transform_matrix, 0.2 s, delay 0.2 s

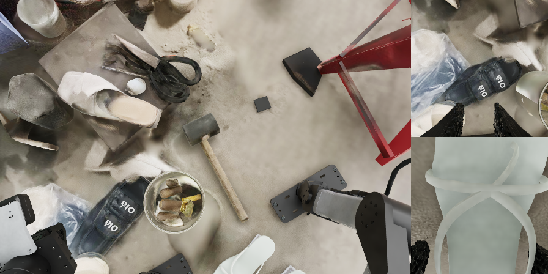R -167 -31 38, 2 -2 -100, 97 25 1, 83. L 203 251 299, 42 -5 -91, -11 -99 1, 27. Camera 147 -1 782, 15 -9 -99, -49 -87 0
right matrix: -0.249 0.968 0.016 -0.167 0.968 0.249 -0.019 -0.031 -0.022 0.010 -1.000 0.038; gripper: 0.083
left matrix: 0.901 -0.107 0.421 0.203 -0.094 -0.994 -0.051 0.251 0.424 0.006 -0.906 0.299; gripper: 0.027

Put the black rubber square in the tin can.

right matrix: -0.245 0.969 0.018 -0.167 0.969 0.245 -0.012 -0.029 -0.016 0.014 -1.000 0.044; gripper: 0.084
left matrix: 0.900 -0.109 0.421 0.203 -0.096 -0.994 -0.052 0.251 0.424 0.006 -0.906 0.299; gripper: 0.028
